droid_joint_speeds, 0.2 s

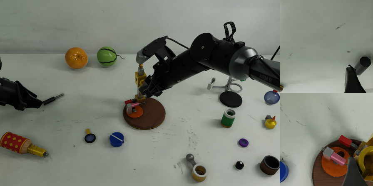R joints 22 130 -108 33 41 -51, 505 -2 107, 38 54 -75, 82 -57 0, 30. L joints 19 134 -103 -47 57 -88, 524 330 35, 39 -50 -77, 77 64 -3, 33. Camera 18 28 527, 74 -2 -67, -1 -100 1

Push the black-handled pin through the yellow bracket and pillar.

[0.00, 0.00, 0.00, 0.00, 0.00, 0.00, 1.00, -0.05, 0.09, -0.05, -0.02, -0.07, 0.00, 0.67]
